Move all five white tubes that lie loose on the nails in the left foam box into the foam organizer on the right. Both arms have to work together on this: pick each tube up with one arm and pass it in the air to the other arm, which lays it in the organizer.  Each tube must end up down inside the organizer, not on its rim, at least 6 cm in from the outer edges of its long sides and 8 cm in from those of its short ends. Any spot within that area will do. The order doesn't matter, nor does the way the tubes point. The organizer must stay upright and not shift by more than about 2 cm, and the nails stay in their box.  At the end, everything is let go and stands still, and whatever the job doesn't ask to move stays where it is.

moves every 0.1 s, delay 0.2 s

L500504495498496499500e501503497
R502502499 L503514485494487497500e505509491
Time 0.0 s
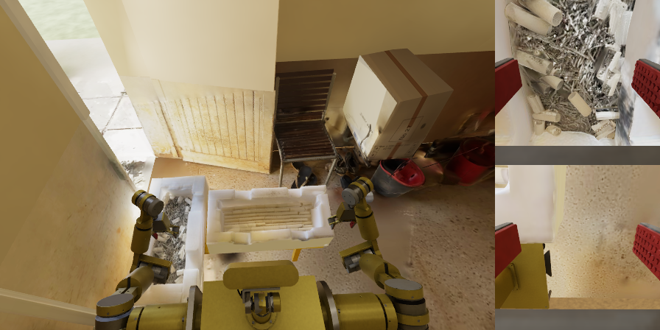C550 R603787387500600498600500506085e617758345 L393789377501600498600499503085e382760334

R502502499 L503526470489476496500e508518482
L504533459486470495500e510522475
L504532455484469496500e511522473
L505526459485474497500e510518477
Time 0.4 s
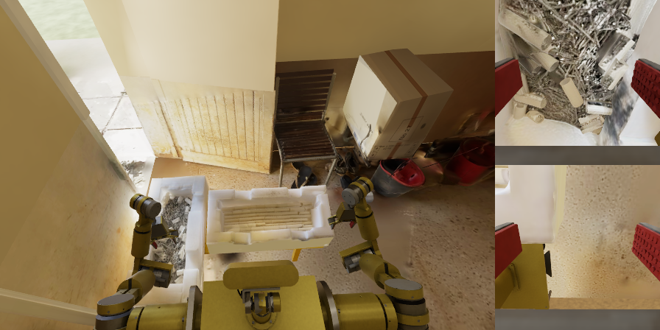C550 R603787387500600499600500506084e617758345 L392796368507599488595497531085e384764329

L505516475491484498500e507511485
L504506492497495499500e503504494
L504501500
L504500502
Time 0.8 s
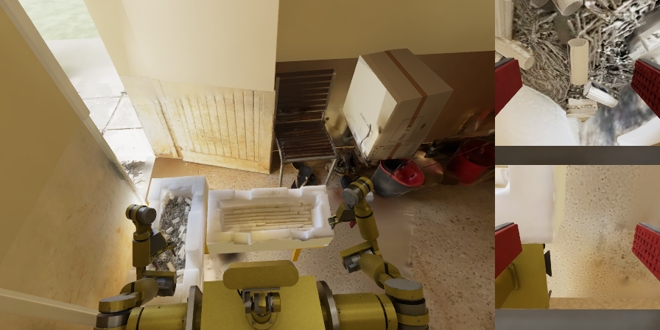C550 R603787387500600498600500506084e617758345 L393806353516595475580502560085e387771320

L504499503
L504499503
L504499503
L502500502
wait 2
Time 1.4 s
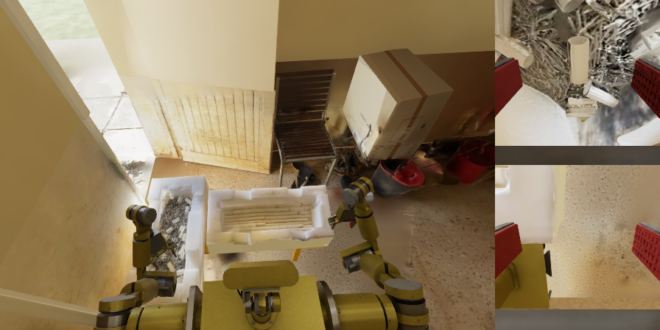C550 R603787387500600498600500506084e617758345 L394806353517595474580502560085e387771320

hold
R495497500499504501500 L503504498500500500460
R490495501498508502500 L506508496500500499460
R487495502497513503500 L505511495500500499466
R488495501496517504500e491494507 L503512496499500499486
R487495501496517505500e493494506 L503512496499500500505e491504491
R488495502496517505500 L502511496500500500506e489504490
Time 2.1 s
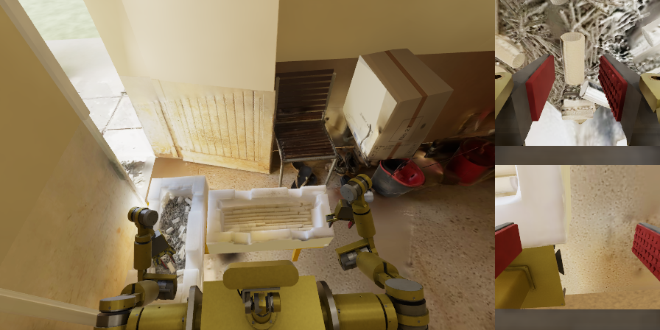C550 R600786387497600495599503490084e613757347 L396809352518595474580501560038e388772318

R487495502495518505500 L500509497
R487495501495518505500 L501507498
R487495501496517504500 L501503499500500500491
R487495502496518504500e495496503 L500500499500500500491
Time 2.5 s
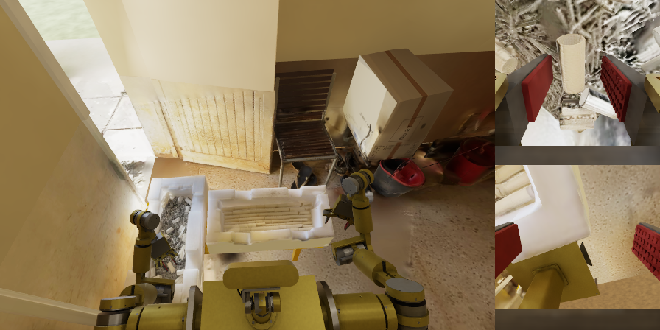C550 R595784388488599490593508463084e608755349 L397813351518595474580501560041e385774314

R487495502496518505500e497497503 L499499500500500500484e491498500
R489495501496517505500 L500500501500500500493e490498500
R488495501496517505500 L499500500500500500487
R487495502495518505500 L500500500500500500491
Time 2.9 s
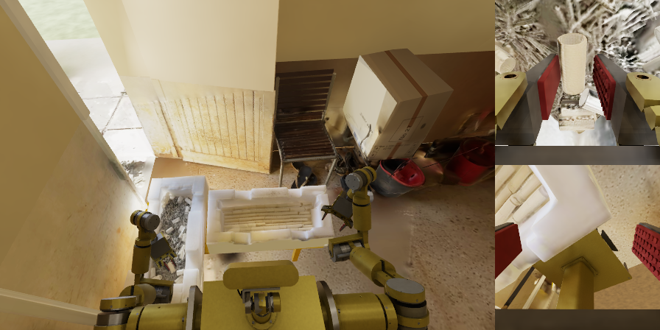C550 R589782388478597488579510439084e604753350 L397813351518595474580501560026e384774314

R487495502495518504500e496499501 L500500500500500500487
R487494502496518504500e499500500 L500500500500500500489
R482489502496517505500 L497486504500500500491e489492509
R475483503496517505500 L495473507500500500491e488486519
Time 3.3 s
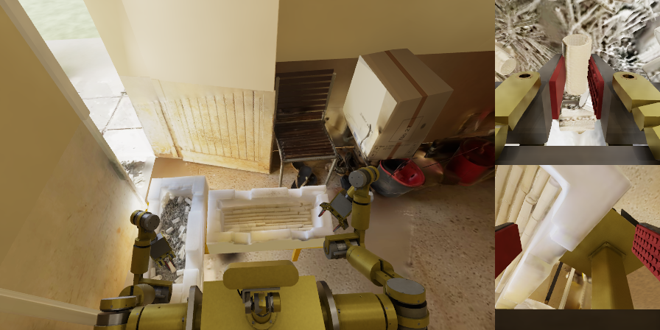C550 R584780388469594488558509419084e599752351 L397813351518595474580501560018e383773314

R464475505496517505500 L501461511502503498491
R456469506496518505500e473485508 L511454513503506495490
R453467506496518505500e475484507 L521455519505509490490
R455468506496516504500 L527458523507511487490e496477527
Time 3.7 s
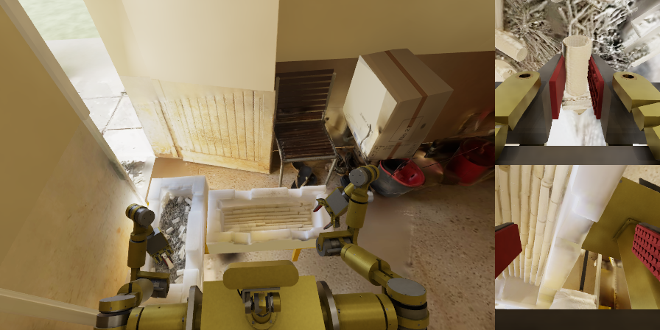C550 R571771390460591491533506406084e590748352 L397801354519595474582499557018e381768321

R454467507497515504500 L533462526507512487490e490476524
R454467507497514504500 L533466527507513488490
R461473505498508502500e489486505 L529473523506511490490
R470479503 L524478518504508492490e490483513
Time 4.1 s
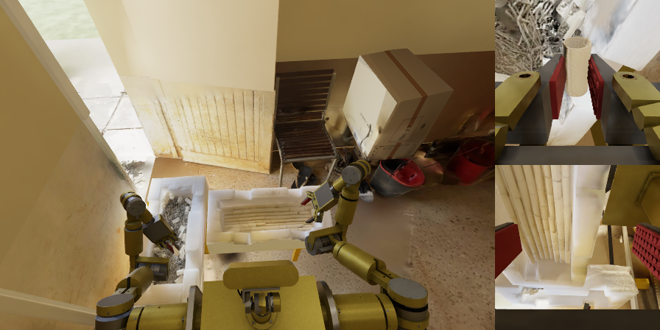C550 R550756392452588497505500400084e577740354 L410783365533592480589476540018e381759333

R486489502 L513488509502504495490e487490506
R497497501 L500497502
hold
hold
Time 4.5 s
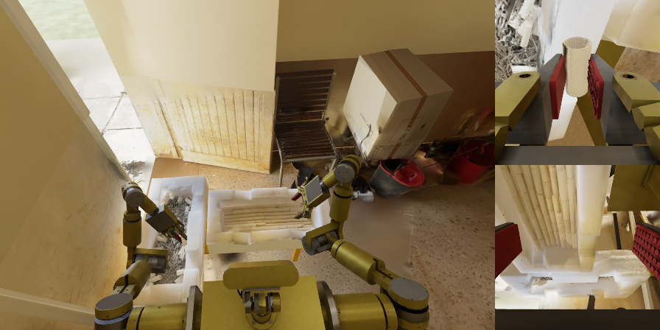C550 R542751392452588498504499400084e574737355 L417777371539590481589468531018e379753338

hold
R498500502501500501500e501501500
R491500507502500502500e504503500
R481500514503499502500e507504501
R473500518504499503500e510505501
R465501519505499505500e512507501
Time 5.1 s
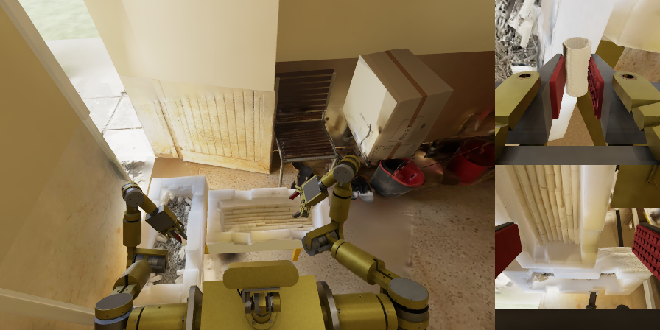C550 R539750395450586500504502400084e575737356 L417777371539590481589467531018e379753338

R458504518505499506500e514509500
R452506515503499507500e515509500
R449509510501499507500e516508500
R449512505500499508500e516509500
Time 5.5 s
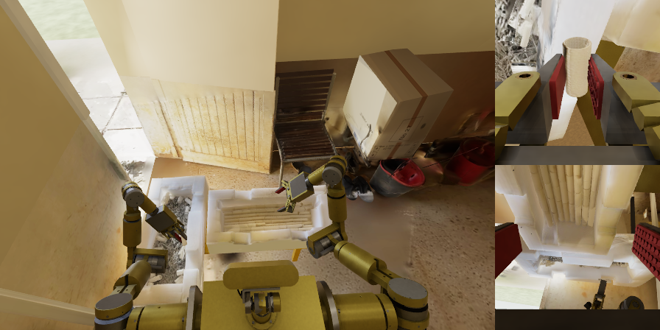C550 R521750402442581505505509401084e580740356 L417777371539590481589467531018e379753338

R450514499498498509500e516509499
R453517495496499508500e515508499
R457518492495500507500e514507499
R464517490495500506500e512507498
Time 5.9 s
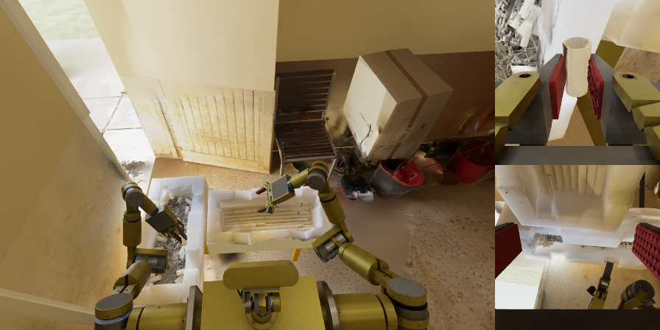C550 R499754403431573502505508400084e587744356 L417777371539590481589467531018e379753338

R472516491496500505500e510506498
R480512493496500504500e508505498
R489508496497500502500e505503499
R497504498e502502499
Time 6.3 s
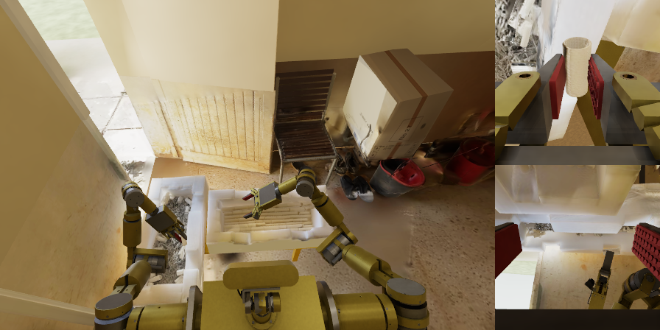C550 R484760399425566498505502400084e591746356 L417777371539590481589467531018e379753338

hold
hold
hold
hold
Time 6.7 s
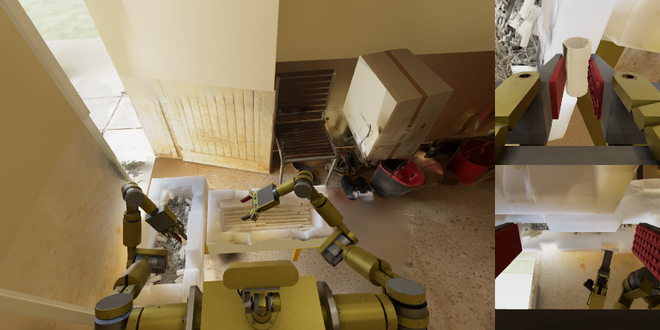C550 R483761398425566496505500400084e592746356 L417777371539590481589467531018e380753338

L506499503500501499490e502498502
L523494510501504497490e505492508
L545487518502507493490e510484516
L563481525502510491490e514477522
L574478526502511491490e518469525
L579477526503510491490e520465526
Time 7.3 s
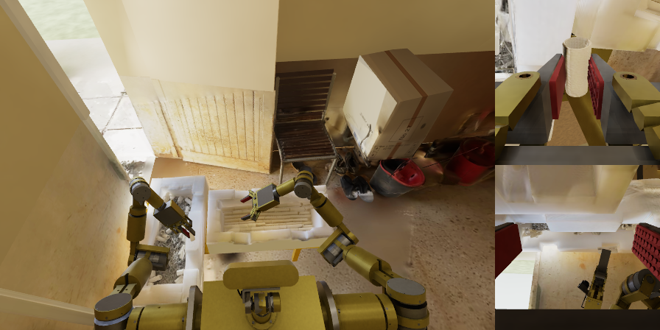C550 R483761398425566496505500400084e592746356 L430774377544587480589461525018e382749342

L579478524504508492490e521463524
L574482522504506494490e521462521
L565486521504505495490e520462518
L552490519504503497490e518466514
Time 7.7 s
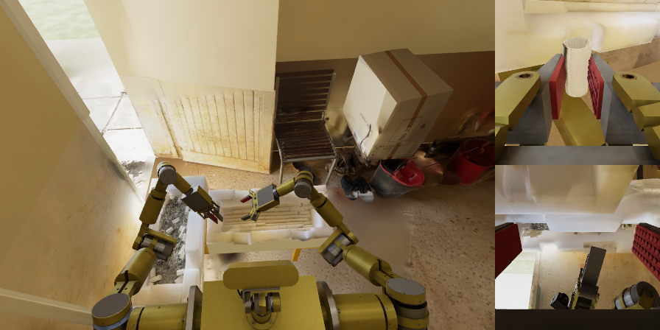C550 R483761398425566496505500400084e592746356 L462765390553582478585448511018e390735353

L537493516504501499490e514474509
L521496510e508484505
L508498503e503494502
L501500500
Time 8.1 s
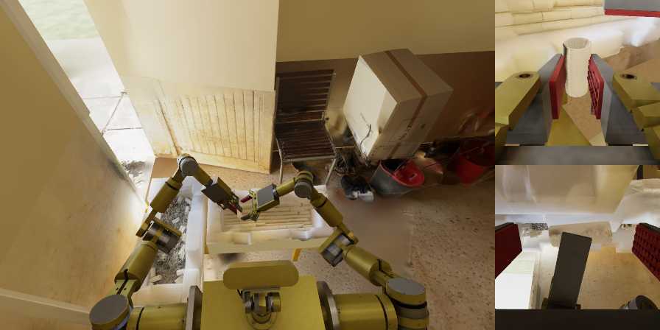C550 R483761398425566496505500400084e592746356 L482761398555581481583445505018e396723358

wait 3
L501498500e500498500
L503495500e500494502
L503495501e500493502
L501498501e500496501
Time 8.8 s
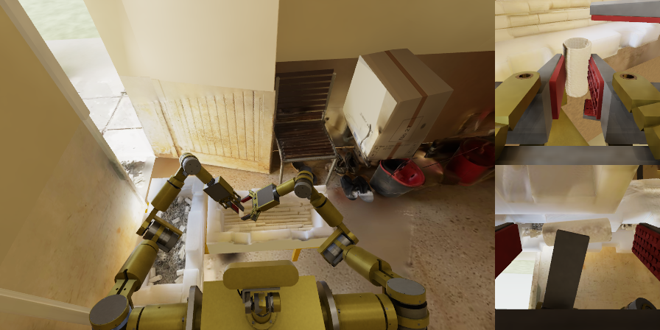C550 R483761398425566496505500400084e592746356 L483761398555581481583445504018e397721359

hold
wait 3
R500500500500501500460
R500499500500500500460
R500500500500500500460
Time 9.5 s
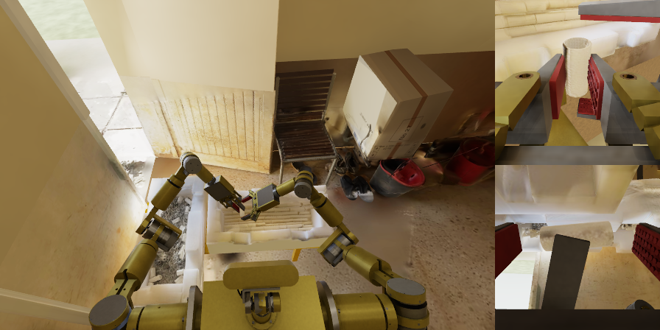C550 R483761398425565496505500400080e592746356 L484760398555581481583445504018e397720359

R500500501500500500479
R500500500500500500487
R500500500500500500487
R500500500500500500487
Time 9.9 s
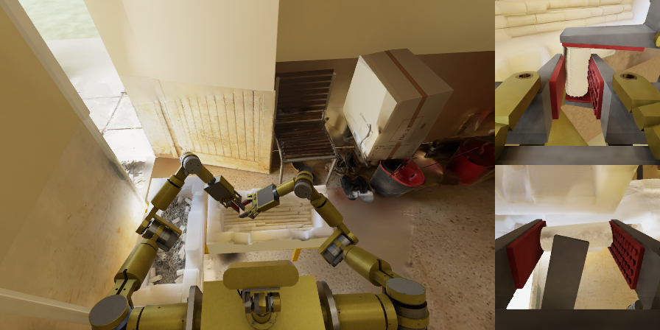C550 R483761398425566496505500400050e592746356 L484760398555581481583445504018e397720359

L500500500500500500525
L500500500500500500525
L500500500500500500521
L500500500500500500505
hold
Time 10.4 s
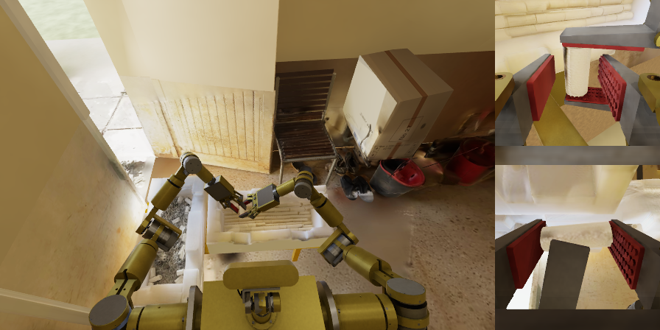C550 R483761398425566496505500400050e592746356 L484760398555581481583445504042e397719359

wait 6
L493490503
L486480505
L491486505
L498495502
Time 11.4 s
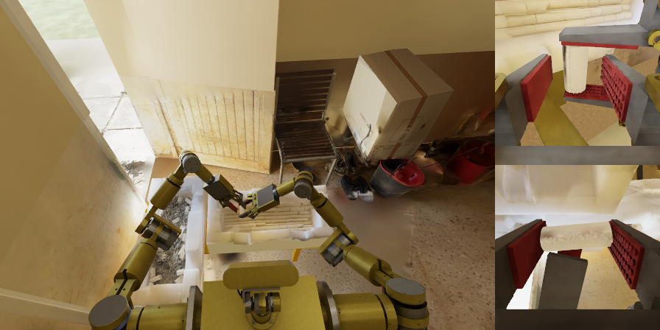C550 R483761398425566496505500400050e592746356 L482756399555581481583445504042e396718360

hold
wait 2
R509512506500500499490e506503499
R533541520500500495490e520506498
R564572534500500491490e537507496
